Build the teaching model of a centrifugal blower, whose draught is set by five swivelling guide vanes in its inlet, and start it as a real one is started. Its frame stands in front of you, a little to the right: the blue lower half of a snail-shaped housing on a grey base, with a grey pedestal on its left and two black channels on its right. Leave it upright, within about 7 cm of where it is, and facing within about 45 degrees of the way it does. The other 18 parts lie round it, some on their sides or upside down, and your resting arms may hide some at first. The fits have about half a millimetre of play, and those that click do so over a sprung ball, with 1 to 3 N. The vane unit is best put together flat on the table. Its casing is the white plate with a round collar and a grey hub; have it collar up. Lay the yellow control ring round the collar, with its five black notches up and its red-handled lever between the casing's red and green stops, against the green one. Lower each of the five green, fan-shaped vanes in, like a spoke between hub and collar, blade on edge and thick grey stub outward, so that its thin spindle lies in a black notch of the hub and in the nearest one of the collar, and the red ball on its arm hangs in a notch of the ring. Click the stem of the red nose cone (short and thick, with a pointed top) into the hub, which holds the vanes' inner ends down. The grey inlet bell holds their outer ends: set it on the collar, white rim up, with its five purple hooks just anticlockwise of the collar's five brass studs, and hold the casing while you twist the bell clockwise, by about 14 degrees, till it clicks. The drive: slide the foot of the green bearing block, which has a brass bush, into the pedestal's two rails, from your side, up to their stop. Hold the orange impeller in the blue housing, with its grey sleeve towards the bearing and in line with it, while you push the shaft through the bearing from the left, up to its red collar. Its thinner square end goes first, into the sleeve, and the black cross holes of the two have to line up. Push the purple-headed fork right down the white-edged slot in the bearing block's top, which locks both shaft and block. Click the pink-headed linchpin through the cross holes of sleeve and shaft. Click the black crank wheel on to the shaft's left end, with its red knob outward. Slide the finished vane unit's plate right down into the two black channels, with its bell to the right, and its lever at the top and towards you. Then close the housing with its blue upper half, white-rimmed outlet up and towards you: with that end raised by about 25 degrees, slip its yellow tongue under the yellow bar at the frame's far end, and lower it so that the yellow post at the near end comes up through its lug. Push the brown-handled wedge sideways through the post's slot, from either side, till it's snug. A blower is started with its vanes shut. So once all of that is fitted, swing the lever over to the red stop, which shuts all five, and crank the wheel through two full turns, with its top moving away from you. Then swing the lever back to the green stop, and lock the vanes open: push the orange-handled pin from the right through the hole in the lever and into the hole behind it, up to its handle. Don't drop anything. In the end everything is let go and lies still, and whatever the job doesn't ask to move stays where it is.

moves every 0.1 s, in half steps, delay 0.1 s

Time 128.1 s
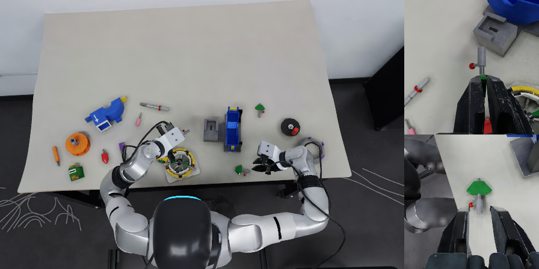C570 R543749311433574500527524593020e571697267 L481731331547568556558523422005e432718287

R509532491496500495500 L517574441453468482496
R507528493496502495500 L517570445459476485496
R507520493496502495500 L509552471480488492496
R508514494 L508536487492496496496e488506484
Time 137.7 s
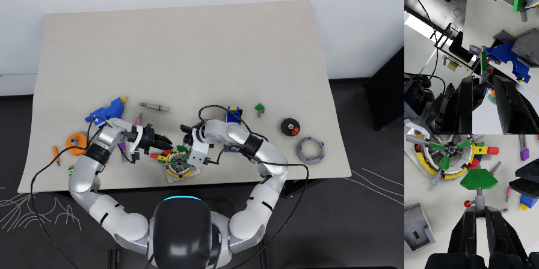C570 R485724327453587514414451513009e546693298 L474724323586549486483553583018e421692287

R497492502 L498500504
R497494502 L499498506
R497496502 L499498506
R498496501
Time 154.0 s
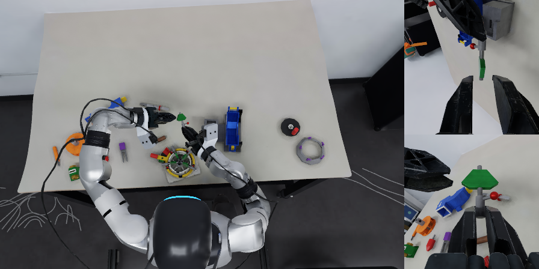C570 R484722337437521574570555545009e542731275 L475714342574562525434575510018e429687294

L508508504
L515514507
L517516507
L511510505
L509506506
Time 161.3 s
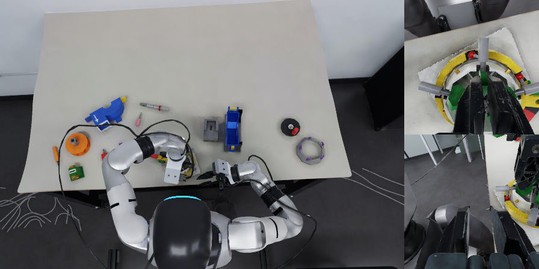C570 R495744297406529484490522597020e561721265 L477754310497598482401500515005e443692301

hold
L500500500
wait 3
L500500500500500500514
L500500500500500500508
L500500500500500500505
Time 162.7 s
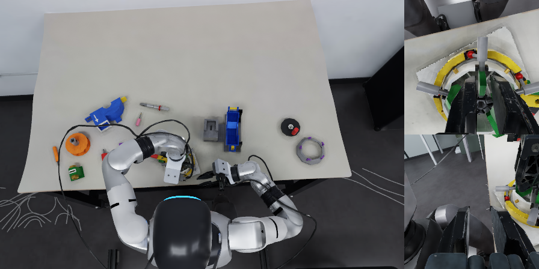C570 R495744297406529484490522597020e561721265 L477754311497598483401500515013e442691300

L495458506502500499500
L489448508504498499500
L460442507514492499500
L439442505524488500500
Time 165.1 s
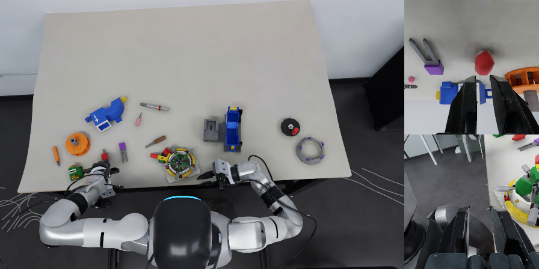C570 R495744297406529484490522597020e561721265 L411753318483576562404501472013e411684259

L497506492
L495506494
L496504495
L498502497
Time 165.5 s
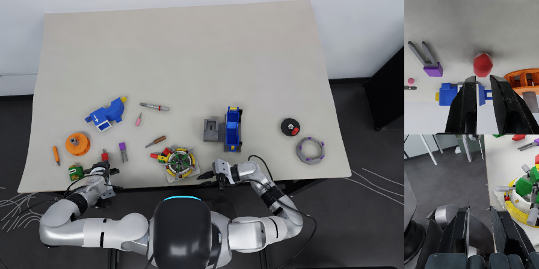C570 R495744297406529484490522597020e561721265 L411753317483577562404501472013e411684259

hold
hold
hold
L500500500500500500531
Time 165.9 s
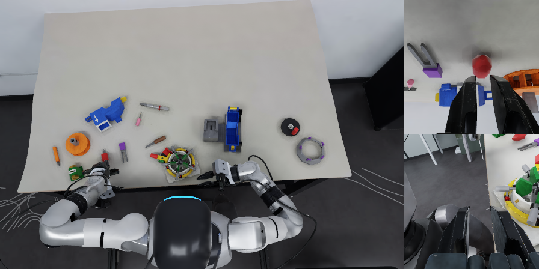C570 R495744297406529484490522597020e561721265 L411753317483577562404500473013e411684259

L500500500500500500531
L499500498500500500518
hold
hold
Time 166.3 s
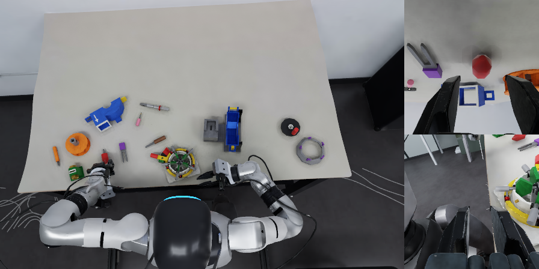C570 R495744297406529484490522597020e561721265 L411753317483577562404500473043e411684260

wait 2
L499510508
L496518515
L494520519
L494512512
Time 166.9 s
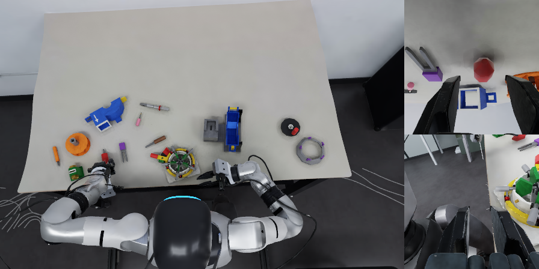C570 R495744297406529484490522597020e561721265 L411756319483577562403500474043e411685262

L494510509
L496510508
L497512512
L495514511
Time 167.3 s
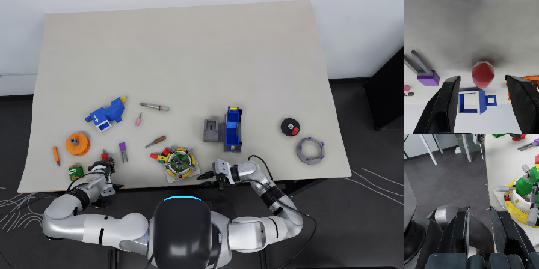C570 R495744297406529484490522597020e561721265 L410758320483577562404500474043e411687264

L497514512
L496510508
L497504507
hold
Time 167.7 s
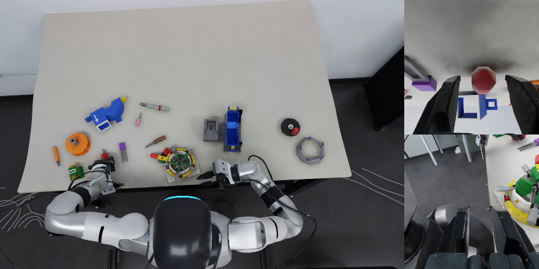C570 R495744297406529484490522597020e561721265 L409759321483577562404500473043e411688266

hold
hold
hold
hold
hold
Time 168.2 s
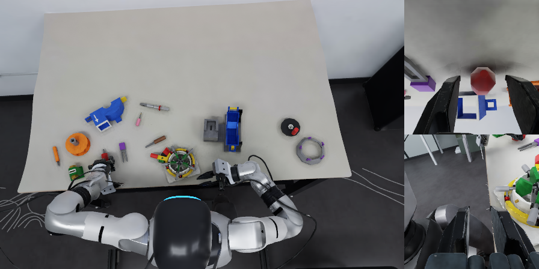C570 R495744297406529484490522597020e561721265 L409760321483577562404500473043e411688266

L500500500500498500467
L501500502500498500467
L501500502500498500479
L503500500502500499489
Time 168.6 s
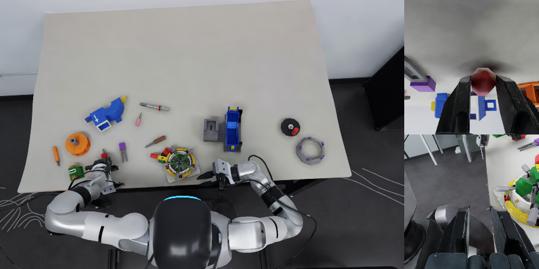C570 R495744297406529484490522597020e561721265 L409760322483577562404500472021e411688266

L502500499502500499489
L500498500500500500489
hold
hold
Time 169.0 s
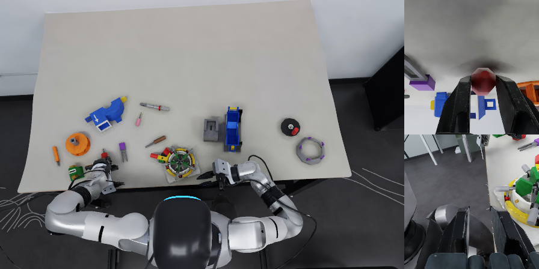C570 R495744297406529484490522597020e562721265 L409760322483577562404500472021e411688266

hold
hold
R524500505498502487506 L500486500
R548502512497504475506 L500474500
R573498519496504461500 L513460501498498497490
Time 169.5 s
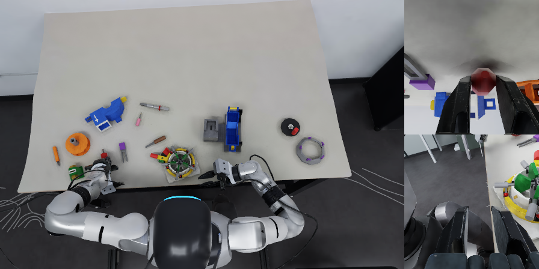C570 R501745298409540485494524597025e564716265 L408756322481577562404500471021e411686265

R585496522496504454500 L527456500493498493490
R600496526495506445500 L565456498480492482490
R609498527494506440500 L594460494468486473490
R613498530494506437500 L623464490456482463490
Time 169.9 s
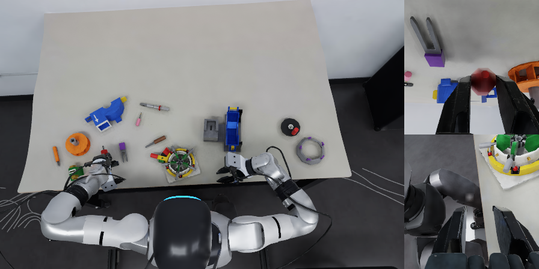C570 R518744303427567486505526596025e569704268 L419748322485584552407506464021e412683266

R619502532495508435500 L633468485450478458490
R625506530494510433500 L638468486446476453490
R628506531494510433500 L634466487443472452490
R632506528494510433500 L629466488444470449490
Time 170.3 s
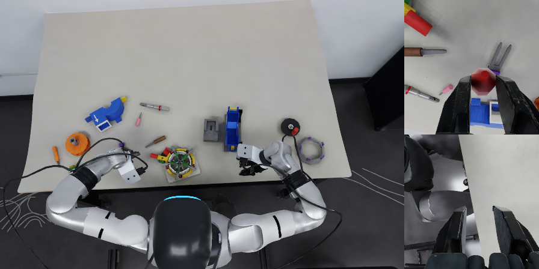C570 R536743308453587486516524596025e570696271 L439744320501597525414514451021e415682275

R633504530495510432500 L623466490444470449490
R637504529494512430500 L616466493445468448490
R635502530496510429500 L613466495445470448490e536526553
R636502528494510427500e485482533 L604468497445468448490e532534544
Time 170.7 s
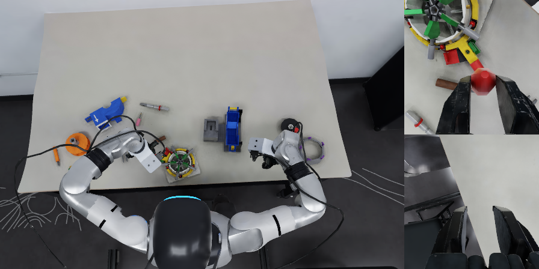C570 R557743313490598485528518594025e568692275 L459741318526596493429514431021e421684286

R636500528494510427500e481484536 L600468499447468447490
R636498525494510430500 L587470501450470448490
R637504519492510431500 L577474501448470449490
R614502518496508444500 L556488502461476459490
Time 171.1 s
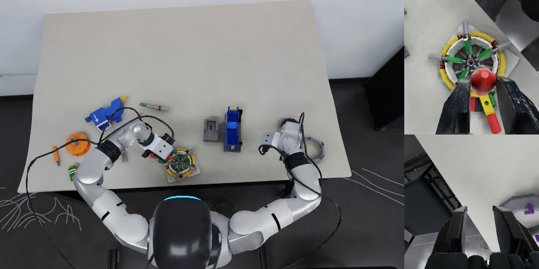C570 R577744318527594480537509593025e565692281 L473740316555578470447504415021e426691291

R595504515499506454500 L541496505472482468490
R566508506501504470500 L522506506486490481490
R547510503500504480500 L515510507494494485490
R530510501500502490500e493498510 L510508507500498490490
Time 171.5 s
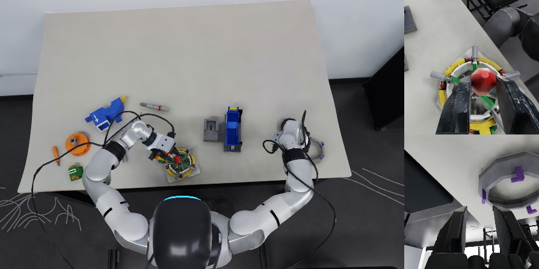C570 R588747319544587479539503592025e562694285 L477742316567566465455498411021e428697293

R523508498500502493500e494494509 L509506506503500493490
R515504497 L510498507504500495490
R514500495 L509494506
R510494500 L508492504
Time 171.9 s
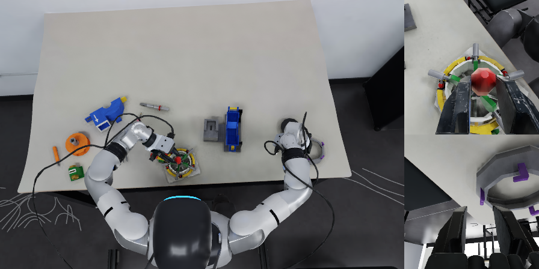C570 R590749319545587478539503592025e561694286 L477744316568565465456498410021e429699293

R508494501 L508492504
R508494504 L508492504
R510492503 L506492505
R508494501 L507492503
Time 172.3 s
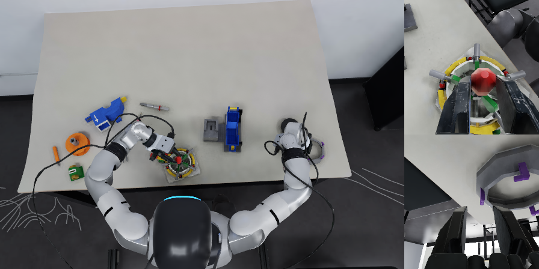C570 R590748319545586478540502592025e561694286 L478744316568564465456499410021e429699293

R504496502 L505492504
R503496500 L504494502
R503498500 L501496502
hold
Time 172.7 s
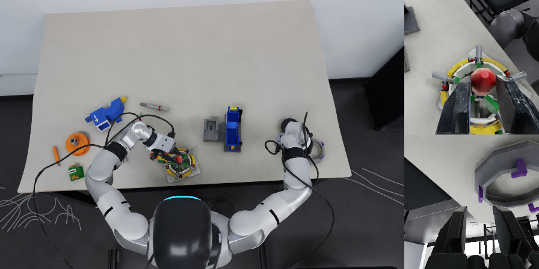C570 R591748319546586478540502592025e561694286 L478744316569564466456500410021e429699293

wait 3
L500502500
L503506500
L503510500
L502514499500502500490
L497518500
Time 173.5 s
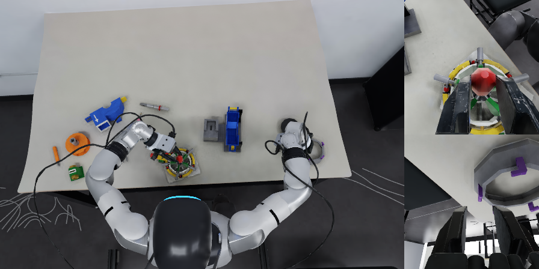C570 R591748319546586478540502592025e561694286 L479744316569564466455501411021e429699294

L496522498
L496520498
L496524498
L496530498
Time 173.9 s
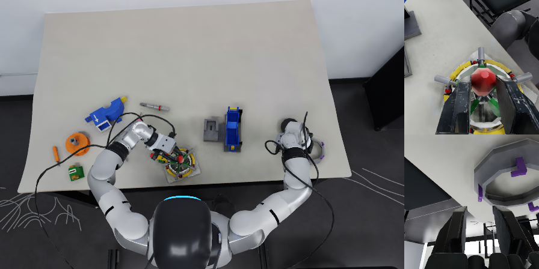C570 R591748319546586478540502592025e561694286 L479744317570563465453503412021e430701294

L500500500500500500490
L500500500
L499502496
L499504498
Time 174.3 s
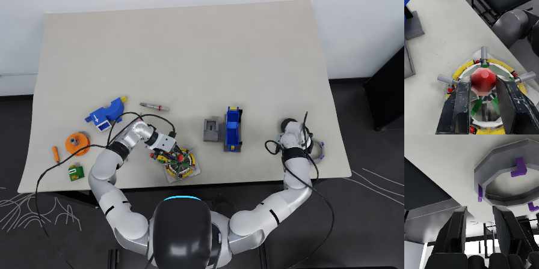C570 R591748319546586478540502592025e561694286 L480744318570563466454504411021e431701294

L499504498
L499504498
L498500497
L496496495
L493496493498498504490
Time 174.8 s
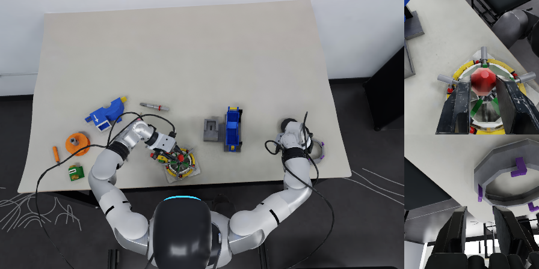C570 R591748319546586478540502592025e561694286 L479744317570563466454503411021e430700294

L490498493496496508490
L491500494496498508490
L496504495
L496504498
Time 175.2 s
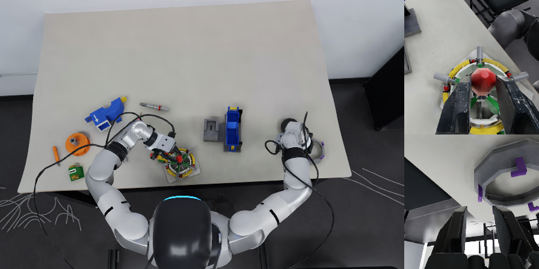C570 R591748319546586478540502592025e561694286 L478743317569564466455501411021e429699293

L496504498
L499502498
L499504498
L499502498
hold
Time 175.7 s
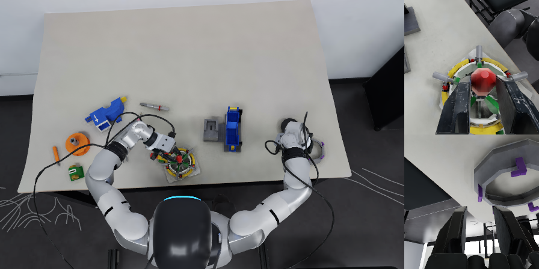C570 R591748319546586478540502592025e561694286 L478744316568565466455500411021e429699294

hold
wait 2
L497502500
L497504500500498497490
L497506500
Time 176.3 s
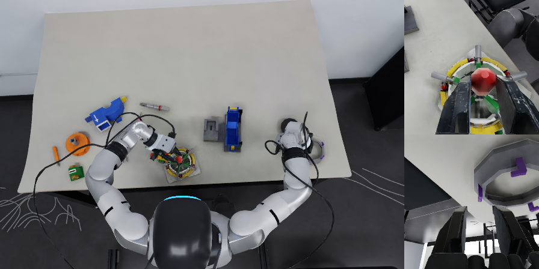C570 R591748319546586478540502592025e561694286 L478744316568565465455500411021e429699293

L500506500
L500506500
L500508500
L502508499
